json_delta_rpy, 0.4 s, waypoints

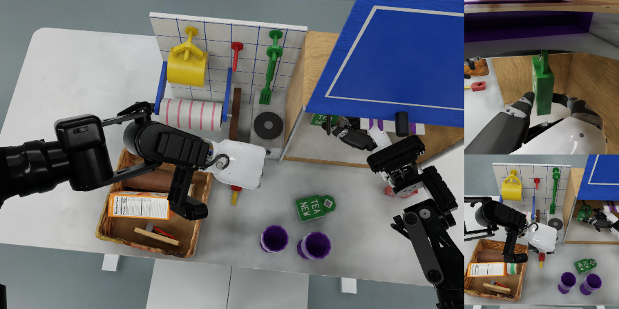R 498 -155 105, 22 95 -22, 98 -22 0, 15, tips -3 145 196, -4 165 211, -20 118 166, -41 124 160, -62 131 156. L 360 5 53, 2 0 -100, -4 -100 0, 30, tips 13 119 201, 14 168 216, 27 115 170, 49 119 164, 70 124 158. Camera 176 0 757, 32 3 -95, 13 -99 1

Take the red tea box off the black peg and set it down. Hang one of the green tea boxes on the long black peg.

{"right": {"position": {"x": 8.3, "y": 1.7, "z": -0.2}, "rotation": {"roll": 0.0, "pitch": -0.1, "yaw": 0.3}, "grip": 0.00, "thumb": {"thumb_x": 0.0, "thumb_y": -0.2, "thumb_z": 0.2}, "index": {"index_x": 0.0, "index_y": 0.1, "index_z": 0.0}, "middle": {"middle_x": 0.0, "middle_y": 0.0, "middle_z": -0.1}, "ring": {"ring_x": 0.0, "ring_y": 0.0, "ring_z": -0.1}}, "left": {"position": {"x": -0.3, "y": 0.0, "z": 0.0}, "grip": 0.37, "thumb": {"thumb_x": 0.0, "thumb_y": 0.8, "thumb_z": -0.3}, "index": {"index_x": 0.0, "index_y": -0.5, "index_z": 0.0}, "middle": {"middle_x": 0.0, "middle_y": 0.0, "middle_z": -0.1}}}
